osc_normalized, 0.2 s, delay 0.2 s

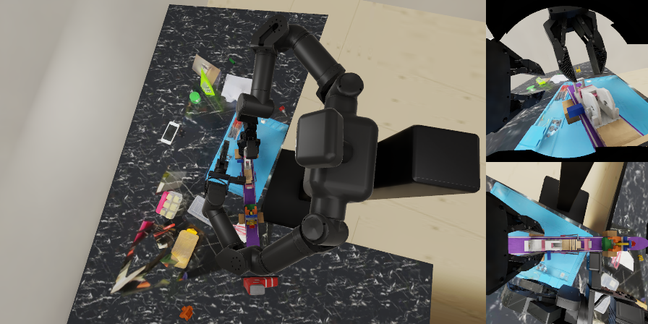R 278 -47 121, -7 29 -95, 96 27 1, 49. L 393 -71 119, 7 -93 -37, 20 38 -90, 42. Camera 245 211 1259, 4 -19 -98, -98 -21 0

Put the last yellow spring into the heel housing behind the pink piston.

[-0.023, -0.091, 0.060, 0.006, 0.010, 0.034, 0.08, -0.036, 0.108, 0.010, 0.045, 0.005, 0.038, 0.24]
